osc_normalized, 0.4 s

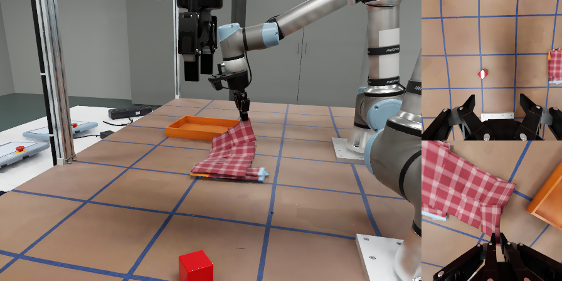R 451 -247 139, -19 -12 -97, 44 -90 3, 11. L 438 392 359, 0 0 -100, 1 -100 0, 88. Camera 276 967 441, 23 -92 -31, -97 -24 1

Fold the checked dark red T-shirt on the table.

[-0.012, -0.170, 0.509, -0.147, 0.105, 0.714, 1.00, 0.000, -0.002, 0.000, 0.000, 0.000, 0.000, -1.00]
